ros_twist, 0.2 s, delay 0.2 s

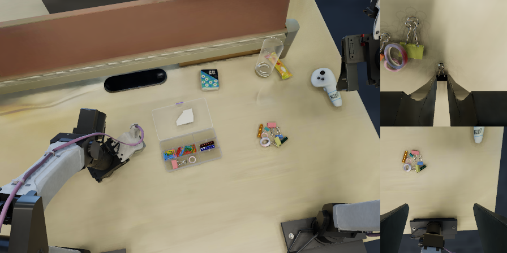R 272 -359 317, 44 -1 -90, -3 -100 0, 87. L 249 241 15, 8 -22 -97, -92 -40 2, 14. Camera 3 43 868, 38 -6 -92, -16 -99 0

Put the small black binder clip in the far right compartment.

right_twist: {linear: {x: 0.000, y: 0.000, z: 0.000}, angular: {x: 0.00, y: 0.00, z: 0.00}}
right_gripper: {position: 0.087}
left_twist: {linear: {x: -0.003, y: -0.001, z: 0.066}, angular: {x: 0.03, y: -0.02, z: 0.01}}
left_gripper: {position: 0.000}
